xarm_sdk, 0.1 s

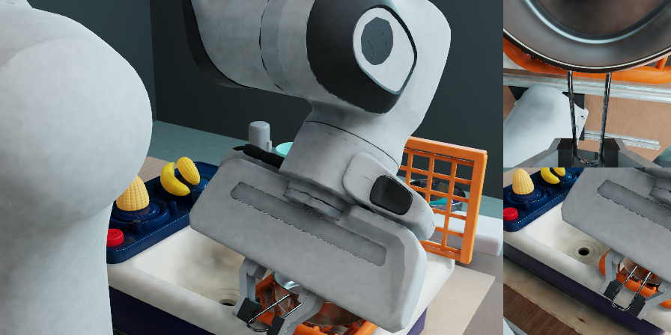R 135 -110 148, -63 11 -77, 1 -99 -15, 20. Camera -198 -340 438, 75 55 -37, 59 -81 0
arm.set_servo_cartesian([135.1, -110.0, 147.8, -169.0, 38.1, 7.7])
arm.set_gripper_position(213)

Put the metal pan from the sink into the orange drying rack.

arm.set_servo_cartesian([134.3, -108.9, 149.0, -169.0, 38.2, 7.2])
arm.set_gripper_position(391)
